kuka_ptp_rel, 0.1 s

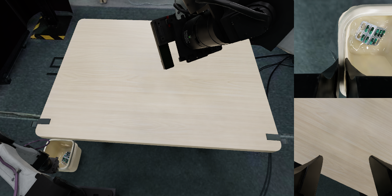R joints 51 114 117 -53 16 18, 344 51 227, 61 30 -73, 45 -89 0, 87. L joints 66 192 93 24 -10 -23, 123 618 -434, -5 31 -95, 100 1 -5, 8. Camera 26 105 561, 49 5 -87, 7 -100 -2

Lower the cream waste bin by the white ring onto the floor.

R: GRIP(87.0)
L: PTP_REL {A1 -0.01, A2 1.86, A3 2.59, A4 -0.76, A5 0.04, A6 -0.02}
L: GRIP(0.0)
